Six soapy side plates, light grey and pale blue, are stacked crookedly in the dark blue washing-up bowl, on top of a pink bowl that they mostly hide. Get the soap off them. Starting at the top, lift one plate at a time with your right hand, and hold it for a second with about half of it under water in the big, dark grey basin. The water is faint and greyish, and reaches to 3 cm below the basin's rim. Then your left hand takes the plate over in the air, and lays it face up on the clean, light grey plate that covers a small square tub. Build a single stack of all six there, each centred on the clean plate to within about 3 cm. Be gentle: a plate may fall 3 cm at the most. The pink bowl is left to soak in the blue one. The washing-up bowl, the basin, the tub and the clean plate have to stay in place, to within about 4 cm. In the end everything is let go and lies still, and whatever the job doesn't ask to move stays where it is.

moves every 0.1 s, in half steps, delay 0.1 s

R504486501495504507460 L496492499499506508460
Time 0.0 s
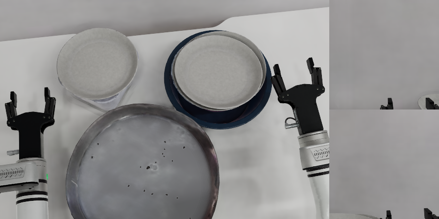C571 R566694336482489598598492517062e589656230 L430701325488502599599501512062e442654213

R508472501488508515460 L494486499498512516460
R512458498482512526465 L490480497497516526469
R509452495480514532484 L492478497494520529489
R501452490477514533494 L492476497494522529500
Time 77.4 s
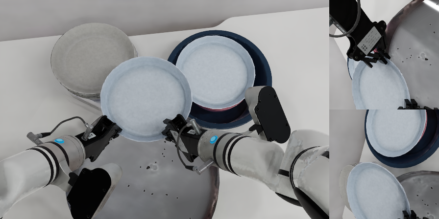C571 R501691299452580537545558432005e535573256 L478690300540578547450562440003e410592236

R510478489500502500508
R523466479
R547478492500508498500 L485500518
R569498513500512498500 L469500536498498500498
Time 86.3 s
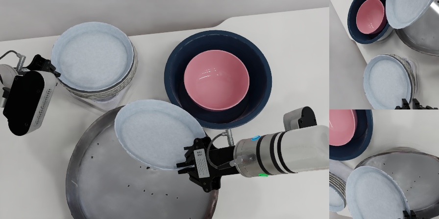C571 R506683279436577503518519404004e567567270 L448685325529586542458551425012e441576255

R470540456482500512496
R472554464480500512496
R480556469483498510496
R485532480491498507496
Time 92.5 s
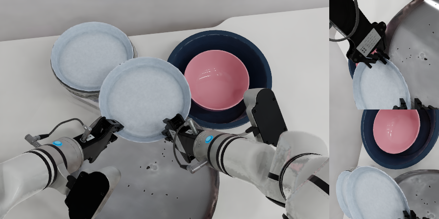C571 R501690298456582538542556428004e532571252 L478690300540578548450563441015e409591235

L502504502500500500490
hold
hold
hold
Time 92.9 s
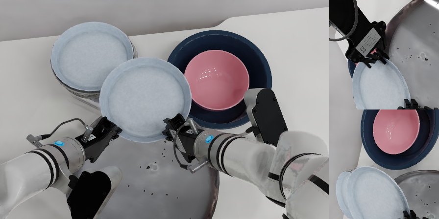C571 R501690299456582538542556428004e532571252 L478690300540578548450563440004e409592235

R498498498500500500514
R500496498500498500511
R510478487500500500509
R521462479
R541458483 L490498513498500500497
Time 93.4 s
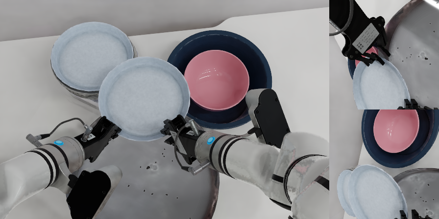C571 R502687297456581537541556428014e533569252 L478690300540578548450563440004e410591236

R559460494 L478496525496498501497
R559470500 L474492531
R560478506 L469492536500496502497
R567482511 L462494543498496502497
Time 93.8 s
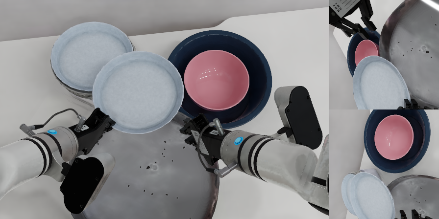C571 R511680295455581538542556429014e539561252 L475690304539579547450561438004e415585240

R571486513 L457490549497496504497
R542494506e542488522 L458488555499498504497
R516500502e521496511 L456492557499498506497
R504502499 L459496549499500506497
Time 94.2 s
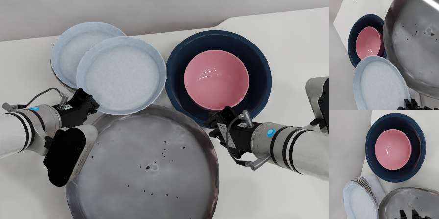C571 R520677297456581538542556429014e547558256 L466689313536581546453559434004e429575249

R504502499 L461498547497500504497
R504502499 L460502545496498503497
R504502499 L462500543497498506497
L478500527
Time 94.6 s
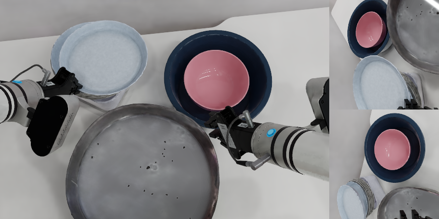C571 R521677297456581538541556428014e548558257 L459689322534583545453556432004e437576254

L483508522497498504497
L483516518496496501497
L484518516496498503497
L485516510
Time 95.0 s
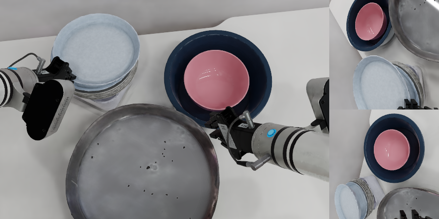C571 R521677297456581538542556428014e548558256 L455690328531584544453554430004e441580257

L489512509498498502497
L489512507
L491510509498498502497
L489510509
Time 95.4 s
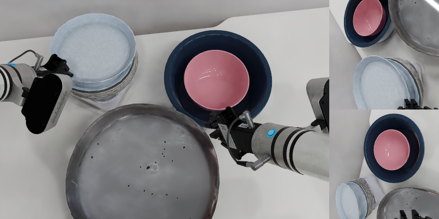C571 R521677297456582538542556428014e548558256 L453692330530585543454552428004e442584258

L489508507498498502497
L492506503
L496504499
hold
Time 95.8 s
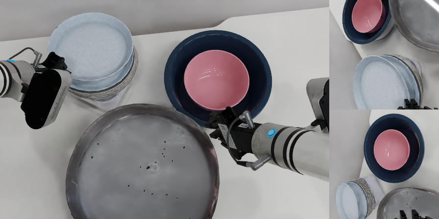C571 R521677297456582538542556428014e548558256 L451693331529586542454551427004e443586258

hold
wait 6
L500508500
L500516498502502502497
L500514500
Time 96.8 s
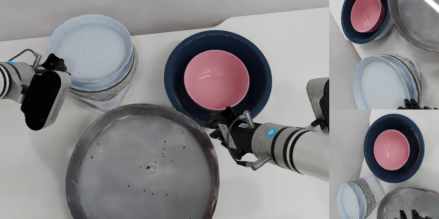C571 R521677297456582538542556428014e548558256 L451695330528586542454551427004e443587258

L502512498
L502512500502500502497
L502514500
L502514498502502500497
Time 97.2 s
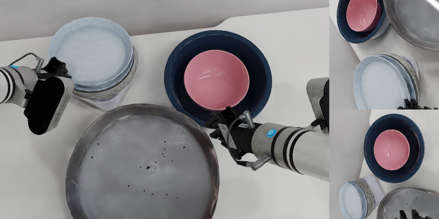C571 R521677297456582538542556428014e548558256 L451698330527586543452551428004e443588259

L502512498
L500504500
hold
hold
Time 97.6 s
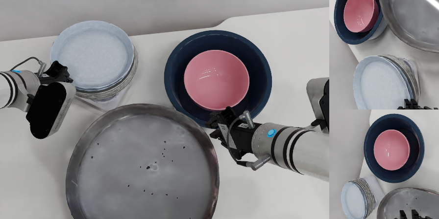C571 R521677297456582538542556428014e548558256 L451700330527586543452551429004e442590259

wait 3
L500498502502500502514
L500496502500500502510
L495478491500500500508
L486460482
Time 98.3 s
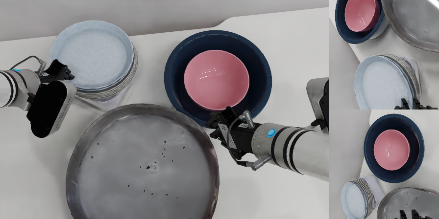C571 R521677297456582538542556428014e548558256 L451698330527586544451551429014e442587258

L485422480
L487392480
L493426489
L497476496
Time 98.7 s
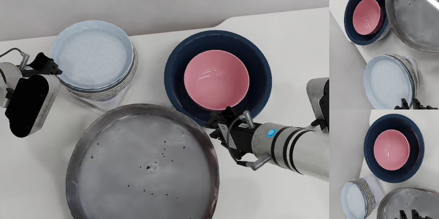C571 R521677297456582538542556428014e548558256 L448683327527585544451552430014e441575255

L501504492
L499502496
hold
hold
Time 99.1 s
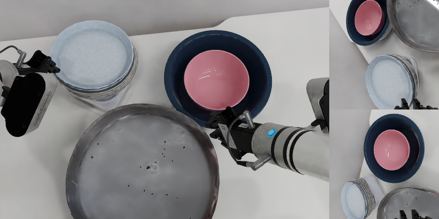C571 R521677297456582538542556428014e548558256 L448682326527586544451552430014e441573254

hold
hold
hold
hold
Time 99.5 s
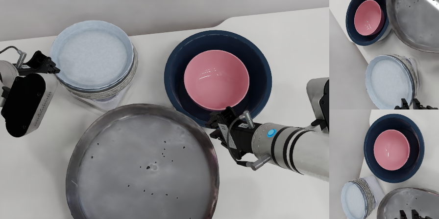C571 R521677297456582538542556428014e548558256 L448682326527586544451551429014e441573254

hold
hold
hold
hold
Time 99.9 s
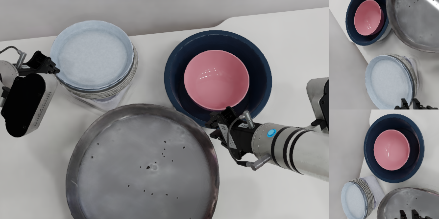C571 R521677297456582538542556428014e548558256 L448682326527586544451551429014e441573254

hold
hold
hold
hold
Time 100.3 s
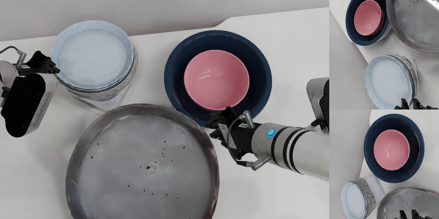C571 R521677297456582538542556428014e548558256 L448682326527586544451551429014e441573254

done
